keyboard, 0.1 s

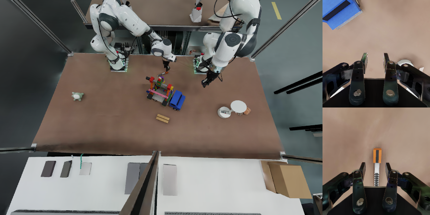R 57 974 792, 3 100 5, 44 3 -90, 44. L 350 691 413, 5 100 -8, 83 0 55, 30. Camera 1053, 0 95 31, 100 0 0

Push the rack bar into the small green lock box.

R> f2 x1 L> r1 w1
